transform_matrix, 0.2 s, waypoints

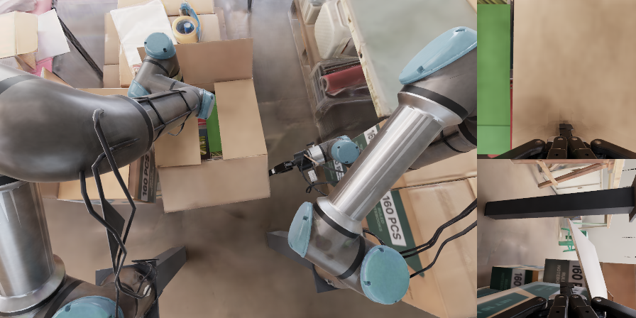R 316 -187 248, -16 93 -33, -6 33 94, 0. L 628 126 312, 0 -1 -100, 0 100 -1, 0. Camera 162 30 1156, 24 -11 -96, -15 -99 8
right matrix: -0.985 -0.057 -0.161 0.316 -0.171 0.328 0.929 -0.187 0.000 0.943 -0.333 0.248; gripper: 0.000
left matrix: -1.000 -0.004 -0.004 0.628 -0.003 1.000 -0.012 0.126 0.004 -0.012 -1.000 0.312; gripper: 0.000

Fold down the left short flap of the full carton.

right matrix: -0.985 -0.053 -0.162 0.312 -0.171 0.303 0.938 -0.182 -0.001 0.952 -0.307 0.263
left matrix: -1.000 -0.004 -0.002 0.630 -0.004 1.000 -0.010 0.136 0.002 -0.010 -1.000 0.322
